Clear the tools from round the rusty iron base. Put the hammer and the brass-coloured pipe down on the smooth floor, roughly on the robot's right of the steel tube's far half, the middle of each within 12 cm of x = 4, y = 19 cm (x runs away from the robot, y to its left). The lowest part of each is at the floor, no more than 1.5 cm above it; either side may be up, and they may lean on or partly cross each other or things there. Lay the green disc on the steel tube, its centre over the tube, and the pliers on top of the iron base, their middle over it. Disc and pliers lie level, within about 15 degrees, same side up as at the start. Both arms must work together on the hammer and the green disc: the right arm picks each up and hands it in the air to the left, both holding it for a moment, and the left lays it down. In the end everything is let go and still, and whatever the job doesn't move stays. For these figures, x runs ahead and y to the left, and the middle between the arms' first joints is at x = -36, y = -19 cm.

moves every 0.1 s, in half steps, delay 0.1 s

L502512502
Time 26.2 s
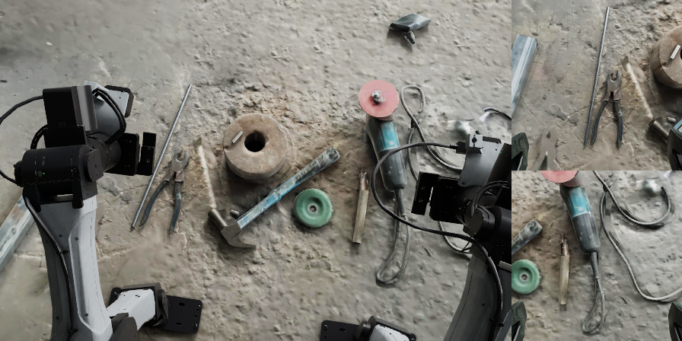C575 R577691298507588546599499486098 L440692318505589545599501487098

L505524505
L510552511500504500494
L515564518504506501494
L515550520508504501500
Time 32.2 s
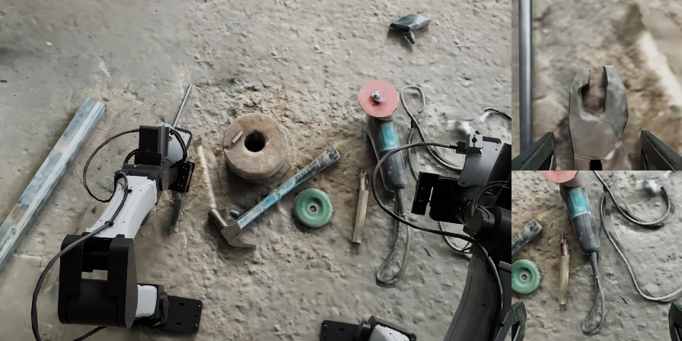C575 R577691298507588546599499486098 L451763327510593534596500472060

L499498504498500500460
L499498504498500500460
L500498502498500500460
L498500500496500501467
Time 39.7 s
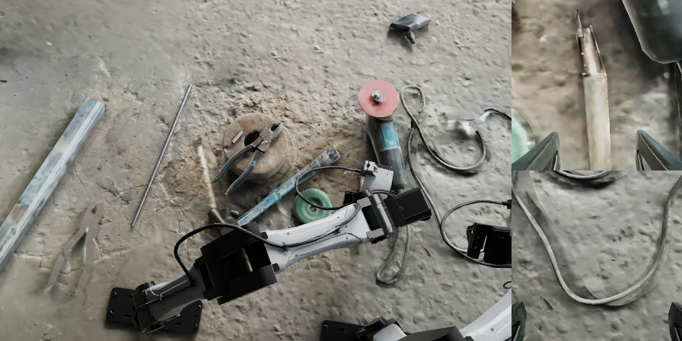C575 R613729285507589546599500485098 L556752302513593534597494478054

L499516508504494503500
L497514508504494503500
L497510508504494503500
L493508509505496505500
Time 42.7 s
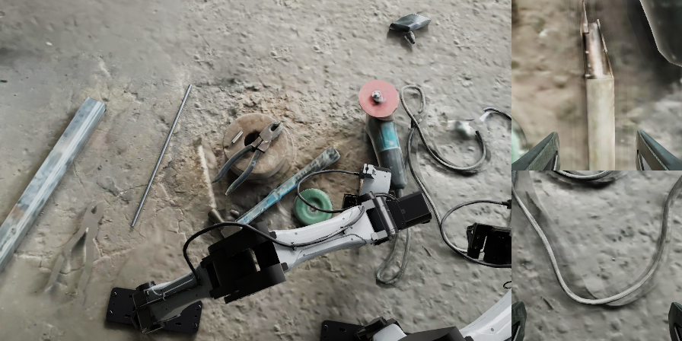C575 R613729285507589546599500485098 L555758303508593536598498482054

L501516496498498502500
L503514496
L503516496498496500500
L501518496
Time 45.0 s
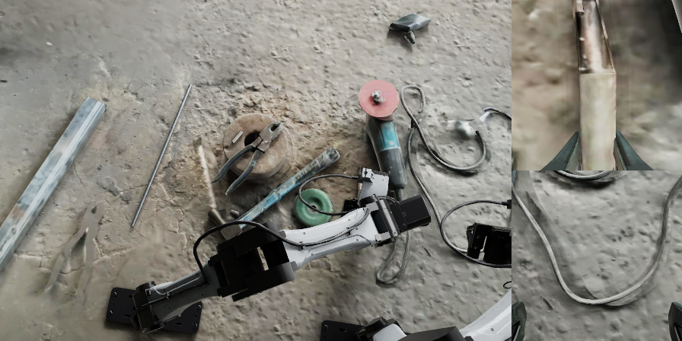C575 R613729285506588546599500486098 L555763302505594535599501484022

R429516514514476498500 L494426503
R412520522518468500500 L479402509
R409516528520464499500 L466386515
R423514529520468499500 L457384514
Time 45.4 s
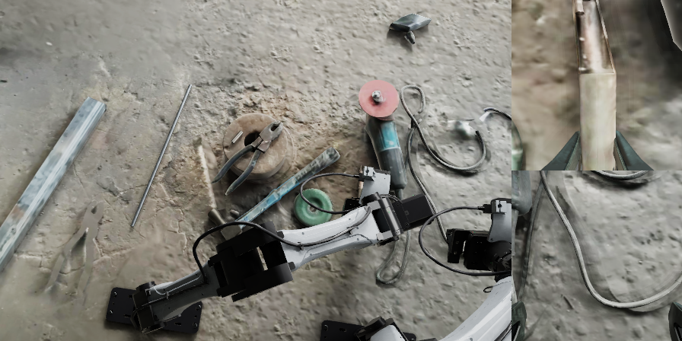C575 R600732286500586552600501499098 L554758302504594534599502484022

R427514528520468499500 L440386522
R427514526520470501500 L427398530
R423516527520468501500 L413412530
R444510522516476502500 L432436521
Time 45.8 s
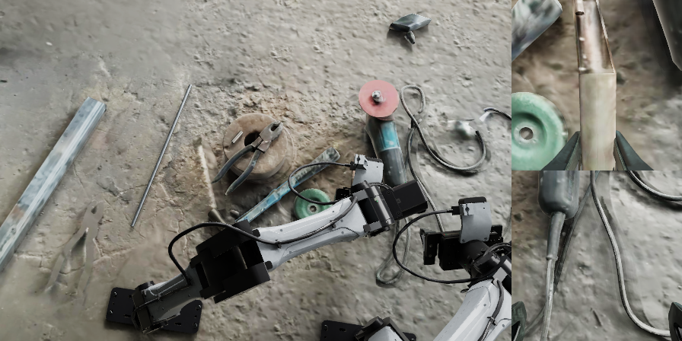C575 R588735288491581557599501514098 L546746306505594535599500485022

R446510521516478502500 L432446519
R444510522516476502500 L430454520
R426516522519472504500 L414454524500506500490
R442512518515478504500 L435448525
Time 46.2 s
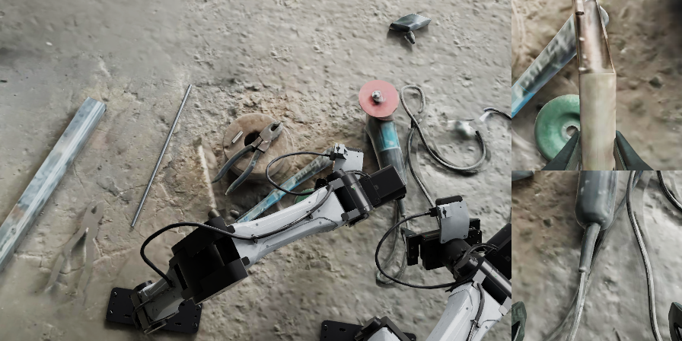C575 R579737290483578561597501526098 L534743309502594533599503485022

R442512520515478504500 L438446531503504494490
R440512522517478506500 L435452529503506494490
R428516522517474506500 L421460529501506494490
R444512516515480506500 L435462525501506494490
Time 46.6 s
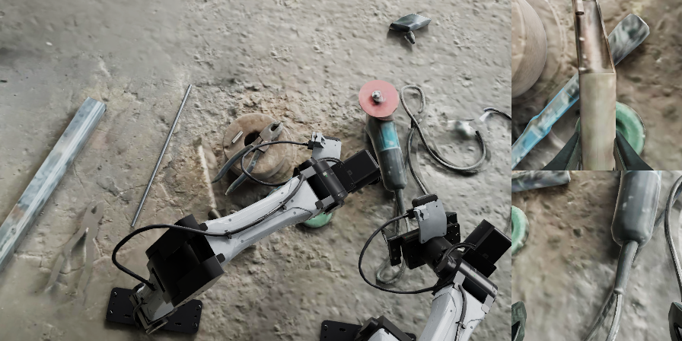C575 R569740292474574562592500539098 L523740314502594533599503486022

R444508520515480508500 L437462529503506494490
R440512520515480510500 L437464529505508493490
R426516520515476510500 L425470528503508494490
R442512516513482510500 L437468525503506494490
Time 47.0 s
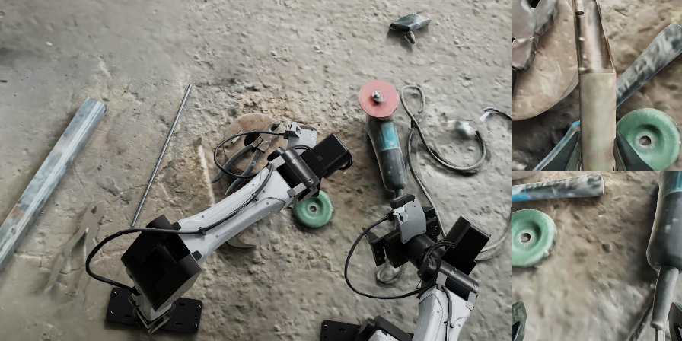C575 R560742294464569562587500550098 L512739318501595532599503487022

R446510519513484510500 L439468528505506493490
R444512522515482510500 L439470526505508493490
R430518522514476512500 L427476528505508493490
R444516518512482511500 L441474524505508493490
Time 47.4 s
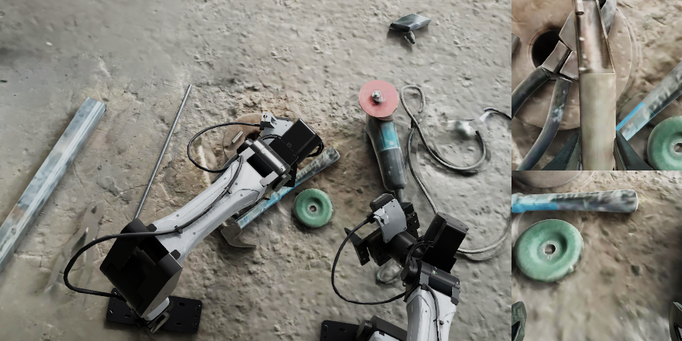C575 R551745296455565561580499560098 L500738323501595532599503488022

R452518519512484511500 L441474526505508493490
R452522519512484511500 L441476528505510493490
R446530517512482513500 L429480530505510493490
R455524514510486511500 L441478526505508493490
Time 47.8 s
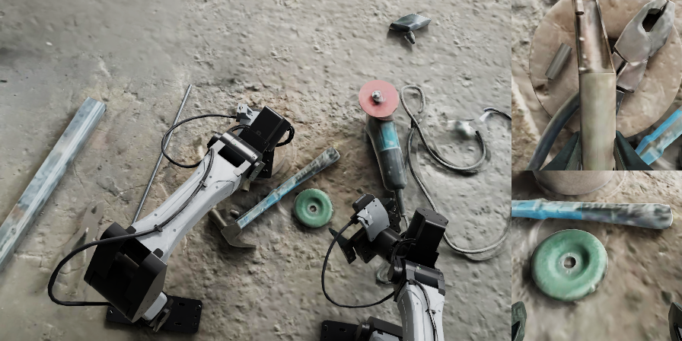C575 R543750297446561558574500568098 L489739327501595531599503488022

R468518516511490509500 L443478526507510493490
R474514518511490509500 L443480528509512493490
R474522514509490509500 L433484529507512493490
R477520507507492507500 L443480526507510493490
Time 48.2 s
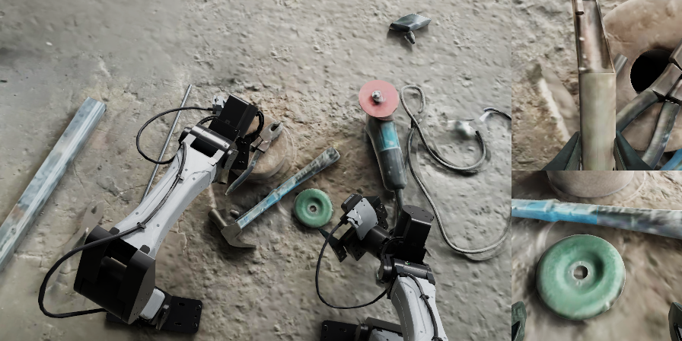C575 R539754299441558557570500572098 L477740332501595531599502489022

R483512506507494505500 L447480529509510493490
R489506506507496505500 L445484530509512493490
R490508503505498505500 L436486533509510493490
R490510499 L445484528509510495490
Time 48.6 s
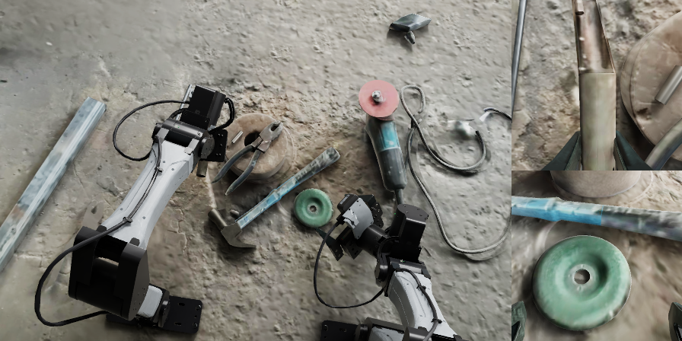C575 R538756300440556557568499573098 L466741336502595530599501489022

R490508497 L447488529509510495490
R492504499 L447494529509512495490
R492504497 L438500533507512495490
R491506495 L445502530505510495490
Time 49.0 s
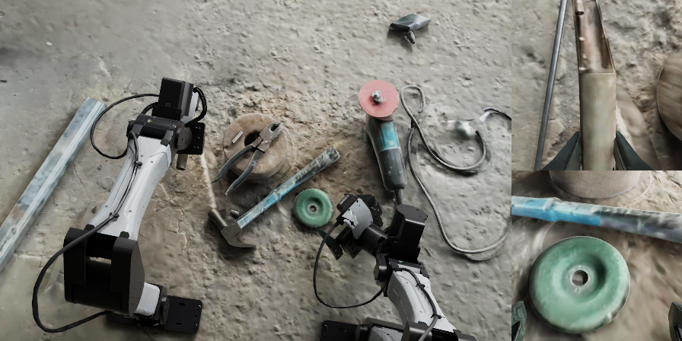C575 R538756300440555558568498573098 L455741340502594533599501489022

R491506493 L448510531506510497490
R491506493 L448512533505512495490
R491506493 L439514541507512495490
R491506493 L451506537507510495490
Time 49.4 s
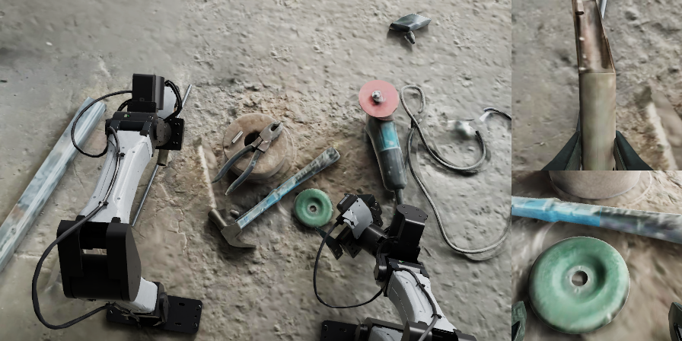C575 R538756300440555558568498573098 L444746343502595530599501489022

R491506493 L453510539510510497490
R491506495 L456512544514512496490
R494504497 L454516549513510494490
L463508541513508494490
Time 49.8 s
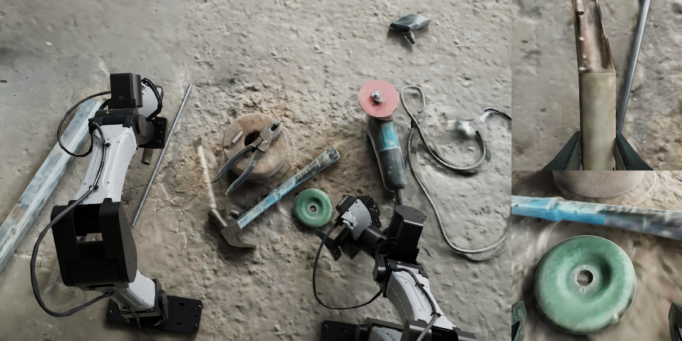C575 R537757299439554557568500573098 L435752346502596529599501489022

L475508538514508496490
L487504536516510496490
L488510534514510496490
L490516528511508494490
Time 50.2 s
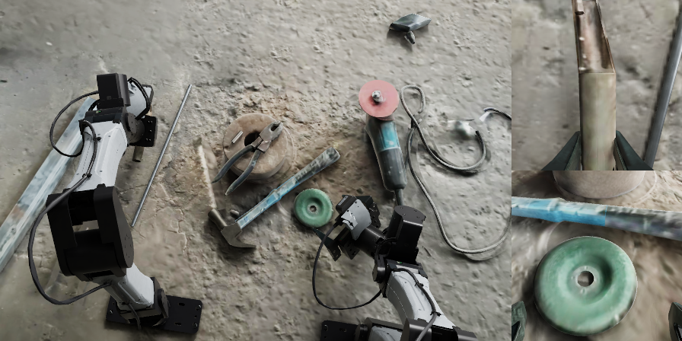C575 R537756299438554557568500573098 L431756349502595531599501488022

L491510519509506495490
L496508515507506495490
L502506512507506495490
L504510512507506495490
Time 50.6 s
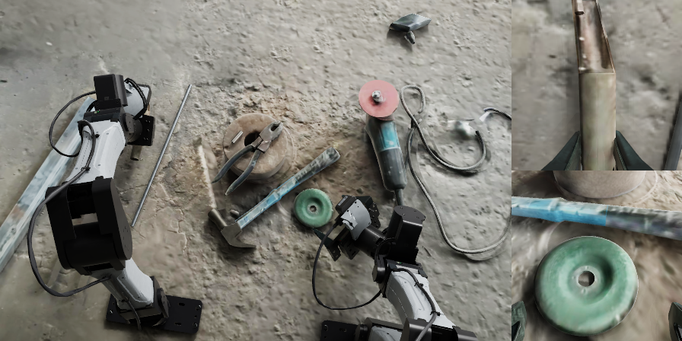C575 R537757299438554557568500573098 L429759350502595532599502488022

L503514508505506495490
L503510508505506495490
L503506510507506495490
L503504510507506495490
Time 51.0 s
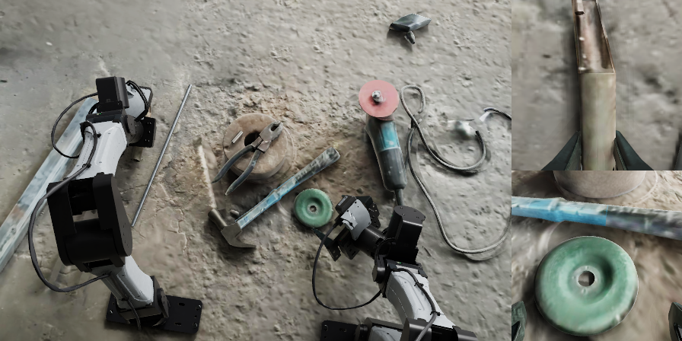C575 R537757299438554557568500573098 L429762350502595532599502487022

L503500510507504495490
L503498508505504493490
L503498506505504493490
L505498505503504494490
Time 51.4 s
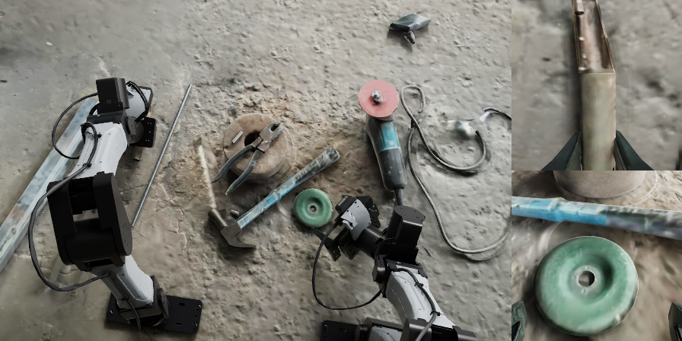C575 R537757299438554557568500573098 L429763351502594533599502487022

L505498505503504494490
L505498505503504494490
L505498505503504494490
L505498505503504496490
L505498505503504496490
L505498505503504496490
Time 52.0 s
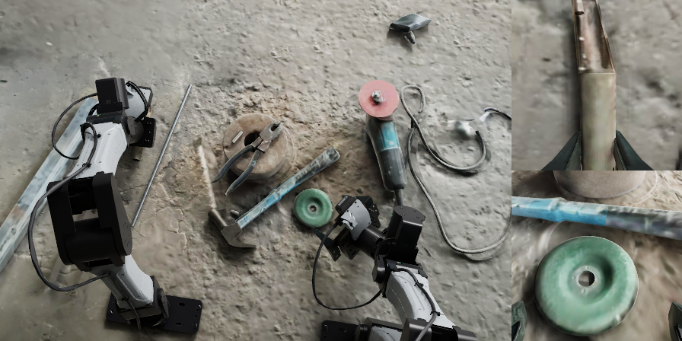C575 R537757299438554557568500573098 L429763351503594533599502487022

L504498503503504496490
L503498504503504496490
L503498504503504496490
L503498504503504496490
L503498504503504496490
L503498504
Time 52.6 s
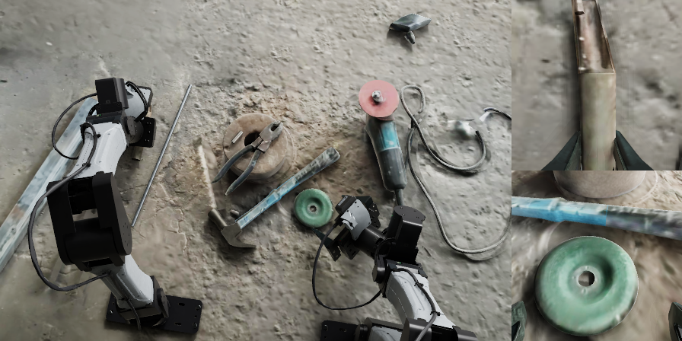C575 R537757299438554557568500573098 L429763351504594534599501486022

L503498504
L503498504
L503498504
L502498502
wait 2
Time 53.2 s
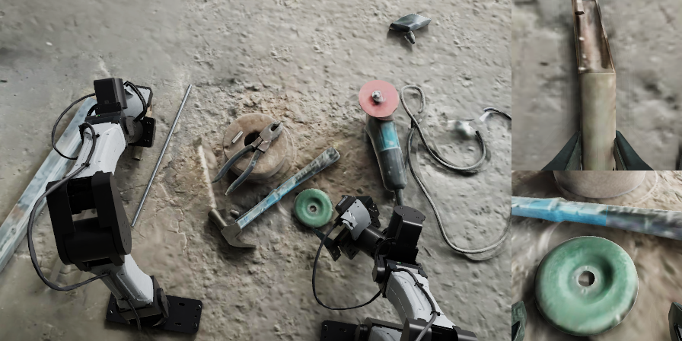C575 R537757299438554557568500573098 L429763351505594534599500485022

hold
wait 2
R496506501498496498500
R492512503497492496500
R487520506497486494500
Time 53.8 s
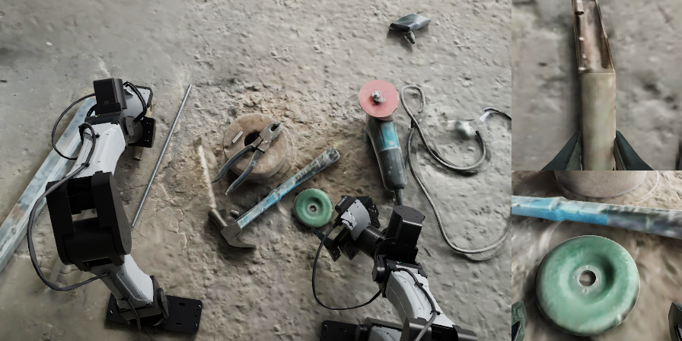C575 R536758298438555555567502574098 L429763351506594534599499485022

R486516514499484494500
R487508522505484493500
R489498524507486493500
R489500520505488493500
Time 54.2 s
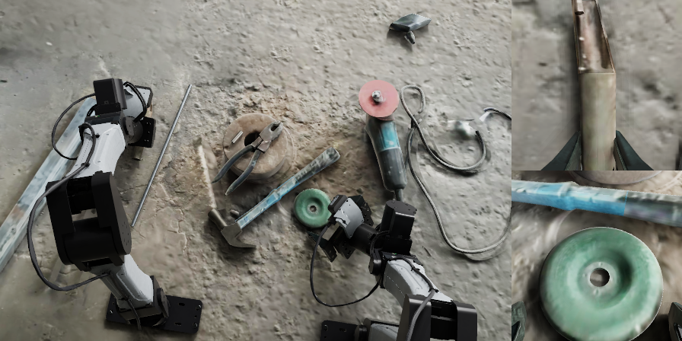C575 R533761299434557549561503579098 L429763351506594534599499485022

R488500518503488496500
R490500517503490496500
R492500515503492496500
R492502513501492496500
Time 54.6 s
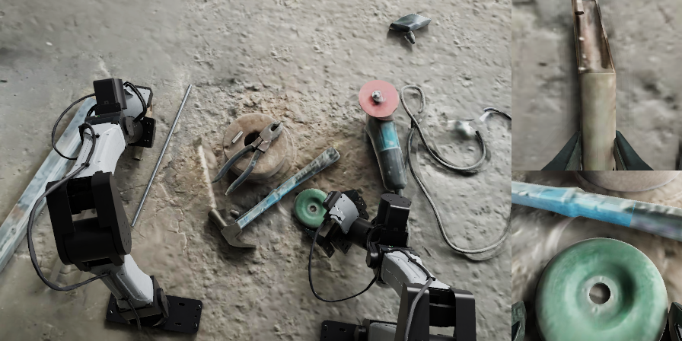C575 R531762301432557546557502582098 L429763351506594534599499485022

R496500513501494496500
R499500510
R503500506
R503500506
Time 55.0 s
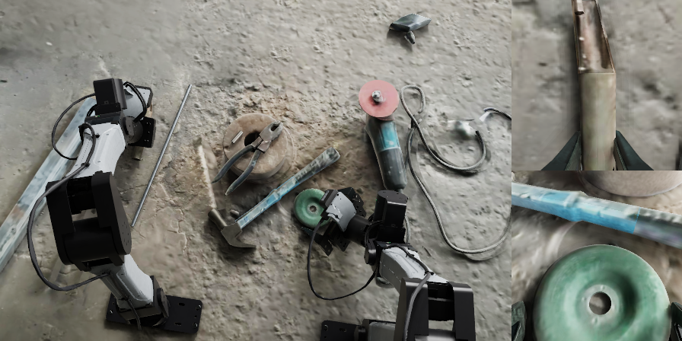C575 R530762302431557545555501583098 L429763351506594534599499485022

R503500506499500496495
R503500506499500496495
R505500505499500496490
R505500505499500496490
R503500506499500496490
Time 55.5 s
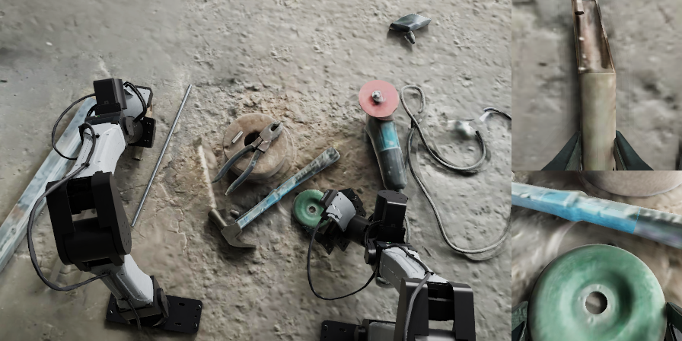C575 R530762302431557545555501583092 L429763351506594535599499485022

R503500506499500496495
R505500505499500496495
R505500505499500496495
R503500506500500498505
